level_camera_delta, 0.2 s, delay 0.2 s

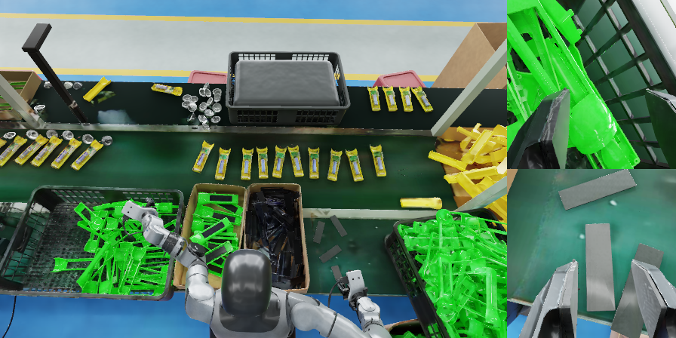R 339 1144 212, -15 71 69, 98 0 21, 39. L -410 1077 471, -47 57 68, 50 -46 73, 53. Camera 1197, 1 86 51, 100 -1 0

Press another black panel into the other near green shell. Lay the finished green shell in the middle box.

R500500500500500500501 L482520487508445472501
